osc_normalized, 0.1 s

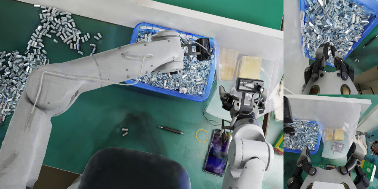R 464 -247 213, 83 11 -54, 13 -99 0, 121. L 516 -31 141, 21 -12 -97, -92 -36 -15, 6. Camera 183 -5 1266, 18 4 -98, 24 -97 0

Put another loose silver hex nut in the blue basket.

[0.000, 0.000, 0.000, 0.000, 0.000, 0.000, -1.00, 0.009, -0.003, -0.008, 0.000, 0.000, 0.000, 1.00]
